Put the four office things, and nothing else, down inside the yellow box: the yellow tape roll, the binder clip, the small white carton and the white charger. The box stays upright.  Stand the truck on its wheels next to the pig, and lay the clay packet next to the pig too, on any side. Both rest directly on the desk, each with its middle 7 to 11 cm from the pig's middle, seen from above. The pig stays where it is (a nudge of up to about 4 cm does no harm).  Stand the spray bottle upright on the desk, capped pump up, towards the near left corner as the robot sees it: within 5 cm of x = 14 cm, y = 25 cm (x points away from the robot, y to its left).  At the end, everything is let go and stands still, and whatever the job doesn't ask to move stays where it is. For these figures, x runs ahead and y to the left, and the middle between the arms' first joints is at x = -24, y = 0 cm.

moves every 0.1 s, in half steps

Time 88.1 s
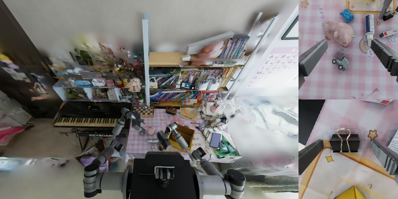C546 R519794366482598491454500589066e581739326 L483753402550586503505501400061e419726349

R498506499
R498506499
R498508499
R498506499
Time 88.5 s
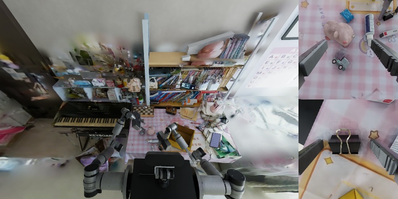C546 R519795366482598491454500589066e581740326 L483753402550586503505501400061e419726349

hold
hold
hold
hold
R500500500500500500460
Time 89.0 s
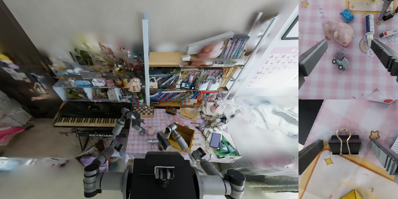C546 R519795366482598491454500589060e581740325 L483753402550586503505501400061e419726349

R500500500500500500460
R500500500500500500466
R500500500500500500479
R500500500500500500484
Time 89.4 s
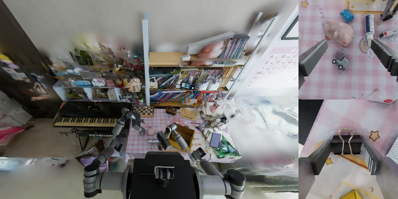C546 R519795366482598491454500589039e581739326 L483753402550586503505501400061e419726349

R500500500500500500484
R500500500500500500484
R500484500
R500468500
R500444500500484500490
R502424501500468500490
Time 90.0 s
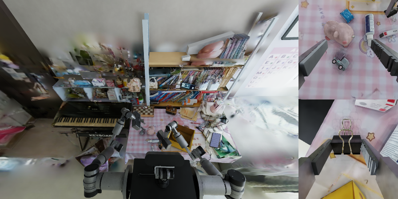C546 R519787365483598489446500584039e580736329 L483753402550586503505501400061e419726349

R522416505500464500490
R539416509500464500490
R555422511500464500490
R565430512500464500490e521470528
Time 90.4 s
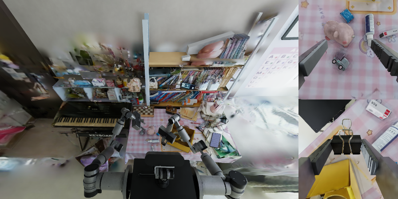C546 R528770366487598484424500565039e583727337 L483753402550586503505501400061e419726349

R565442512500464500490e521474522
R562450512500464500490
R536474506500482500490
R509494502
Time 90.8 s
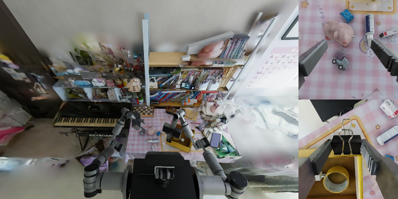C546 R539761368490598483413500550039e588722341 L483753402550586503505501400061e419726349

hold
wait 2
R518500507e512502502
R567504519500496500490e540508502
R619504528500492500490e571514501
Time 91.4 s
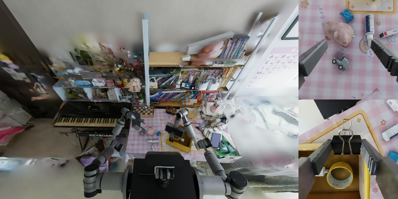C546 R548761371490598483412499547039e593723341 L483753402550586503505501400061e419726349

R643504527500492500490e587514498
R633504518e579512495
R590502509500498500490e553508495
R537500502e520502498
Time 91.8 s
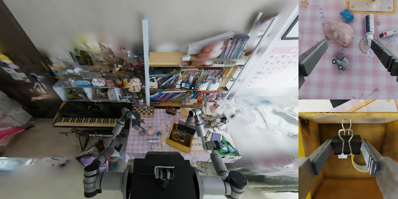C546 R571762374491598482410499544039e607726341 L483753402550586503505501400061e419726349

R506500499
hold
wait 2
R500512500
R500524500
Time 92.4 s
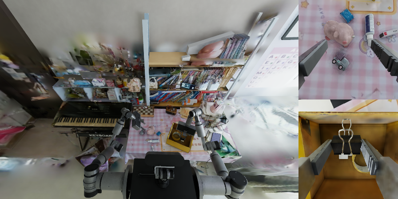C546 R571763374491598482410499543039e607727340 L483753402550586503505501400061e419726349

R500528500
R500528500
R501528498
R501526498
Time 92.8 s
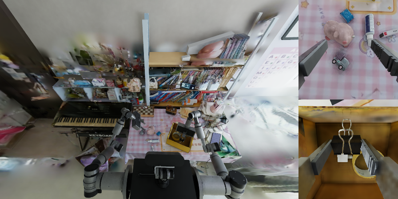C546 R571769374491598482410499543039e607730338 L483753402550586503505501400061e419726349

R500526500
R500526500
R500526500
R500528500e489516488
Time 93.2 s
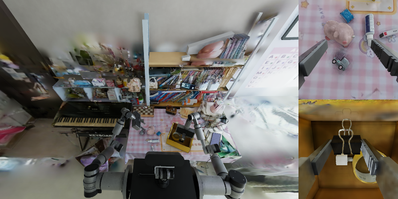C546 R572775374491598482410499543039e608732336 L483753402550586503505501400061e419726349

R500528500e489516488
R498528499
R501528498
R501526498
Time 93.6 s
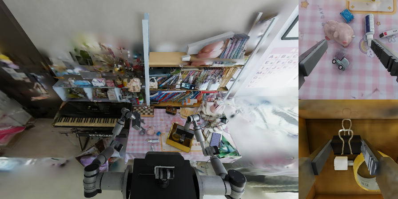C546 R571781374491598482410499543039e607735333 L483753402550586503505501400061e419726349

R500514500
R500514500
R500518500
R500520500
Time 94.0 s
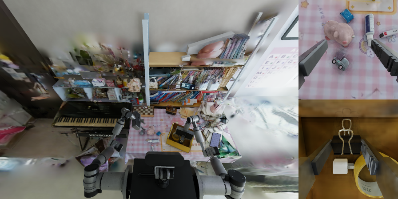C546 R571785374491598482410499543039e607737332 L483753402550586503505501400061e419726349

R500518500
R501516498
R500514500e488508493
R500512500e487506494
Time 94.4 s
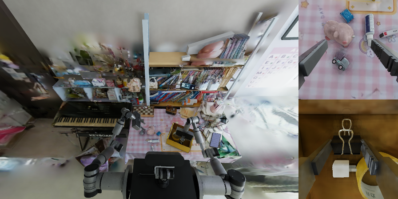C546 R572788374491598482410500543039e606738331 L483753402550586503505501400061e419726349

R500510500
R500510500
R500510500
R500508500
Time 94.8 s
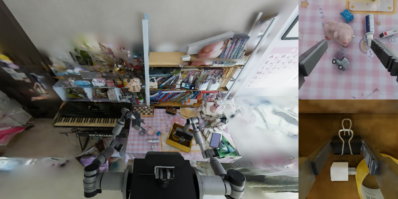C546 R572790374491598482410499543039e606739330 L483753402550586503505501400061e419726349

R500508500
R500508500
R501506498
R500506500
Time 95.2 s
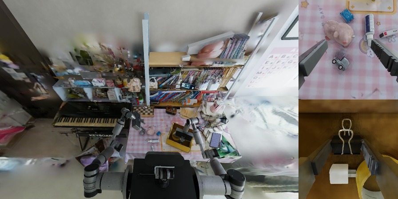C546 R572791374491598482410499543039e606740329 L483753402550586503505501400061e419726349

R500508500
R500506500
R500506500
R500506500
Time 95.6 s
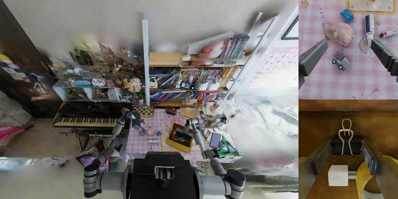C546 R572793374491598482410499543039e606740329 L483753402550586503505501400061e419726349

R500506500
R500508500
R501506498
hold
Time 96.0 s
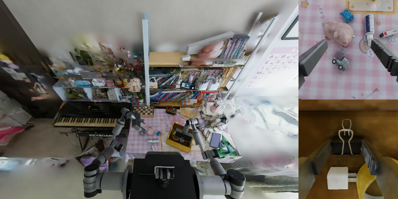C546 R571794374491598482410499543039e606740329 L483753402550586503505501400061e419726349

hold
hold
hold
R502500501500500500517
R500500500500500500517
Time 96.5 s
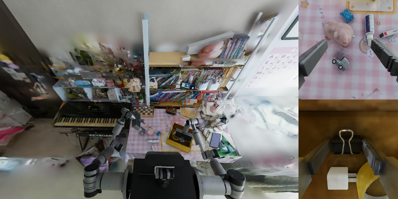C546 R571794374491598482410499543049e606740329 L483753402550586503505501400061e419726349

R500500500500500500511
R500500500
R502484504
R502468507
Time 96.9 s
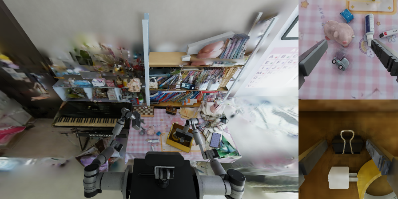C546 R572793374491598482410500543055e606740329 L483753402550586503505501400061e419726349

R503444513512490502500
R503424515526480503500
R478418511529478503500
R455416505527476504500
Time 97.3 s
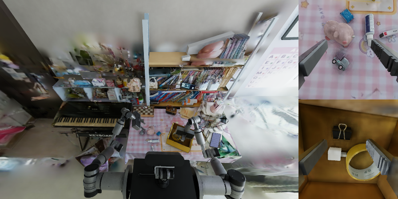C546 R569776377490600498405491530055e606738331 L483753402550586503505501400061e419726349

R437422498527476504500
R430430494527476504500
R423434494529476506500
R421436492527476504500e449494502
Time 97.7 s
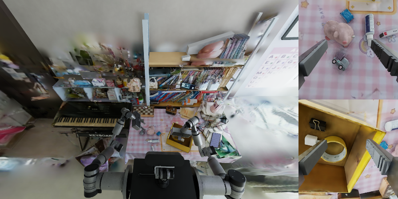C546 R553761375485597517402484508055e600736333 L483753402550586503505501400061e419726349

R427444492527476504500e452496499
R432452491529478506500
R463474495516488503500
R491496498
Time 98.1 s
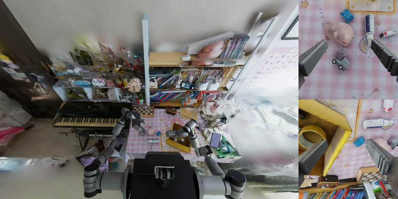C546 R542753374480594529402481494055e592736332 L483753402550586503505501400061e419726349

hold
hold
R484508500498498499500e493500499
R447530498495492496500e473500496
R404556494495486493500e450502488
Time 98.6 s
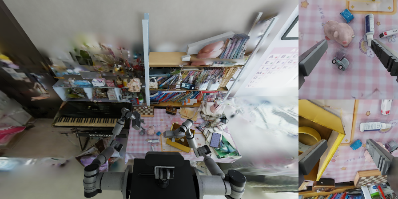C546 R535758374481594527402483490055e588736331 L483753402550586503505501400061e419726349

R376580487496482489500e434500482
R370596476497480485500e425498478
R378600470500480484500e426496473
R396592472503482484500e433494474
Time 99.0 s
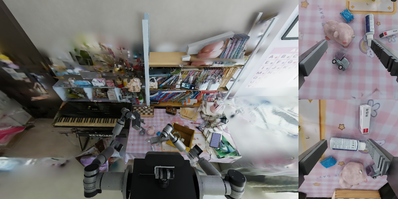C546 R508778369488597523403494476055e575735327 L483753402550586503505501400061e419726349

R424572479506484487500e446492477
R457542486505490491500e469496485
R485514493e487498494
R496502499
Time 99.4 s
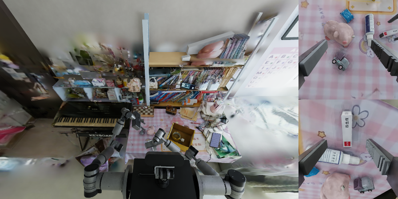C546 R501786367492597525404500470055e568734324 L483753402550586503505501400061e419726349

hold
hold
hold
R500508503500500500485
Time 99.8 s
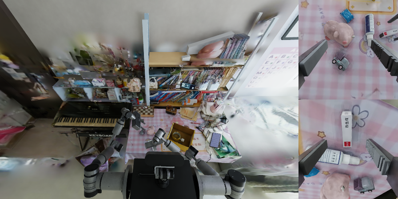C546 R500787367492597525404500471051e568734324 L483753402550586503505501400061e419726349

R499514504500500500485
R499516504500500500493
R499514502
R499512502
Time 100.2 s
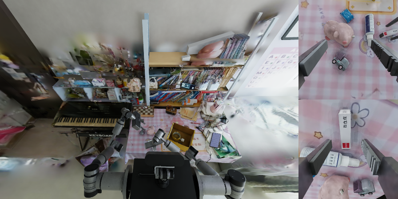C546 R500789367492596525404500471042e568735323 L483753402550586503505501400061e419726349

R499512504
R500512503e496508489
R500510503e497508487
R499508502
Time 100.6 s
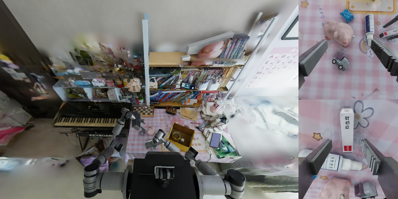C546 R500792368492596525404500471042e567736322 L483753402550586503505501400061e419726349

R499508502
R499508502
R500506500
R502506501
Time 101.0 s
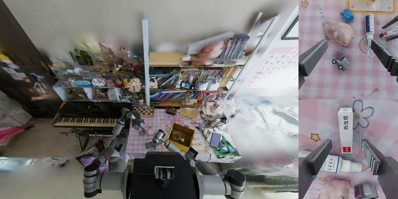C546 R500793369492596525404500471042e567736322 L483753402550586503505501400061e419726349

R500506503
R499506502
R499506502
R499508502
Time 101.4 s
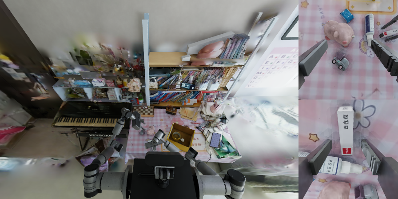C546 R500794369492596525404500471042e567736322 L483753402550586503505501400061e419726349

R500508500500498500500
R500506500
R500506503
hold
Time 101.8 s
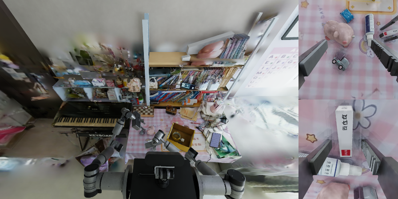C546 R499795369492596525405500470042e567737321 L483753402550586503505501400061e419726349

hold
hold
hold
R500500500500500500460
R500500500500500500460
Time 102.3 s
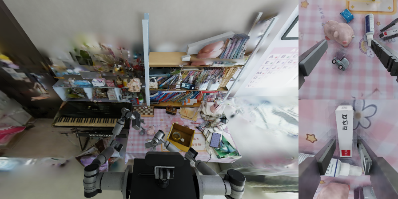C546 R499796369492596525405500470030e567737321 L483753402550586503505501400061e419726349

R500500500500500500470
R500500500500500500483
R500500500500500500487
R500500500500500500487
R500500500500500500487
R500484500
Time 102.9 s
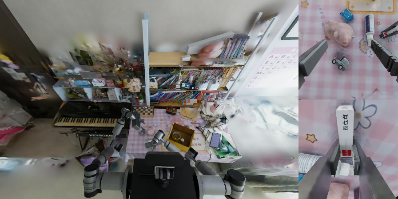C546 R500795369492596525405500470014e567737322 L483753402550586503505501400061e419726349

R502468501
R518448507507514504490
R534434512512528507490
R549432519512532507490
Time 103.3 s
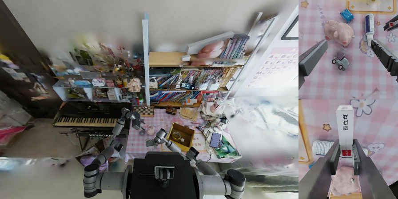C546 R504783371492594532402498483014e570737323 L483753402550586503505501400061e419726349

R562432525512532507490
R568434527514532509490
R571436527515532507490e522508502
R573440528513532506490e517506501
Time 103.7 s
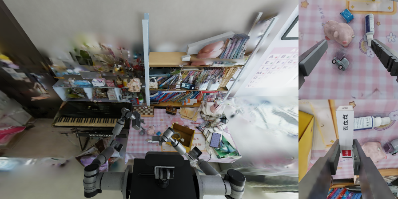C546 R519768377496590543400493507014e575738325 L483753402550586503505501400061e419726349

R573442528512534507490
R574442529514532509490
R575442528514532509490
R571450527514532509490
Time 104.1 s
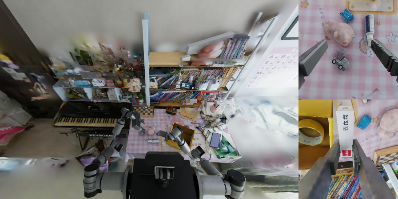C546 R535756384503586552406485530014e580738327 L483753402550586503505501400061e419726349

R562454525515532507490
R534476512507518504490e498500499
R507494504e492504494
hold
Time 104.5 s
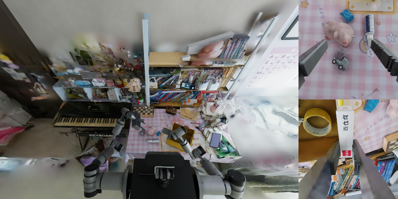C546 R542752386507583555410481540014e581737328 L483753402550586503505501400061e419726349

hold
hold
R515516510495500496490e512502504
R559558535483498489490e547504512
R614598560470498486490e587506517
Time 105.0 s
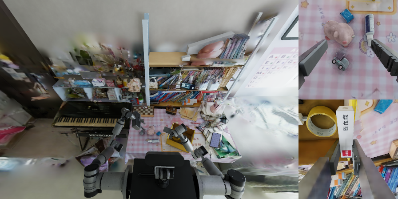C546 R550761391511587547409490540014e588738329 L483753402550586503505501400061e419726349

R654618564464500491490e613504517
R669616553463504498490e619500509
R651592533471506504490e601496503
R601554515483506505490e567498498
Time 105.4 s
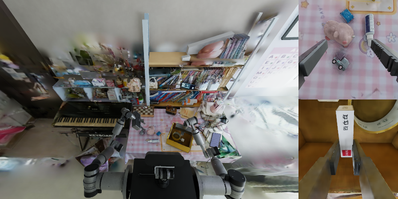C546 R582782401512596525410500543014e609738331 L483753402550586503505501400061e419726349

R539518506493504502490e524498499
R507502501
hold
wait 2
R500510500
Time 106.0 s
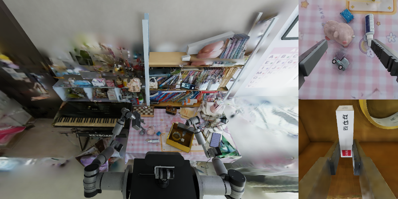C546 R585784401512596524410500544014e612738331 L483753402550586503505501400061e419726349

R500518500
R500518500
R498516499
R500514500
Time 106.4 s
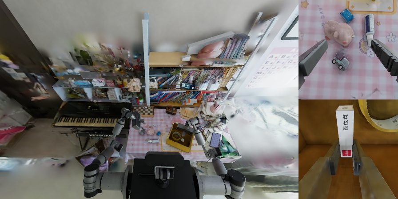C546 R585787401511596524410500544014e612739330 L483753402550586503505501400061e419726349

R500514500
R500512500
R500510500
R500510500e490510490
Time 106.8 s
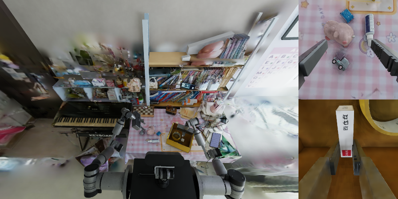C546 R585789401511596524410500544014e611740329 L483753402550586503505501400061e419726349

R500510500e489510491
R498508499
R500506500
R500506500
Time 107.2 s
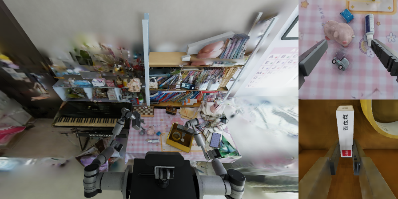C546 R585791401511596524410500544014e610741328 L483753402550586503505501400061e419726349

R501508498
R500508500
R500506500
R500506500
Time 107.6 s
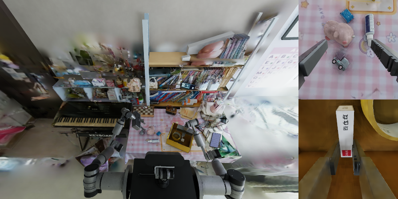C546 R585792402511596524410500544014e610741327 L483753402550586503505501400061e419726349

R500506500
R500506500
R500508500
R500508500
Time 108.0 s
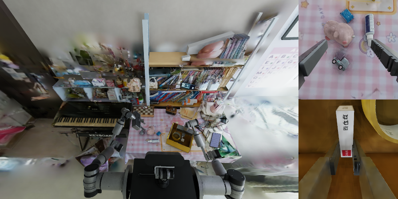C546 R585794402511596524410500544014e610742327 L483753402550586503505501400061e419726349

hold
hold
hold
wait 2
R500500500500500500517
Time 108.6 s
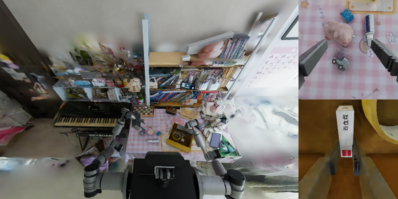C546 R585794402511596524410500544017e610742327 L483753402550586503505501400061e419726349

R501500498500500500517
R501500498500500500511
R500498500
R498484496
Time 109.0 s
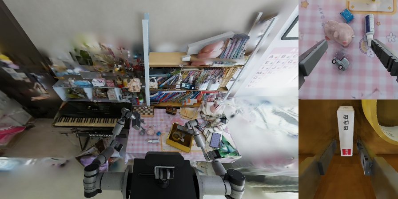C546 R585794401511597524410500544030e610742327 L483753402550586503505501400061e419726349

R496470492
R494446488
R493428484
R490416481504514508500
